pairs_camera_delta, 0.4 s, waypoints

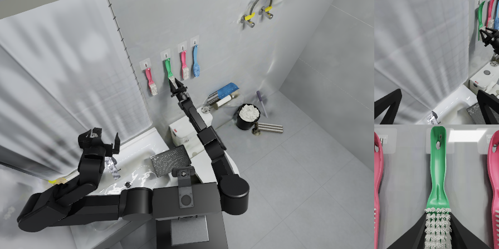R -89 -268 1170, -49 -86 -12, 83 -50 26, 29. L -338 38 791, -8 -64 77, 97 14 22, 99. Camera 1383, -2 -49 -87

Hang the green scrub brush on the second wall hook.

R: position x=+0 y=+1 z=+1 grip=+21
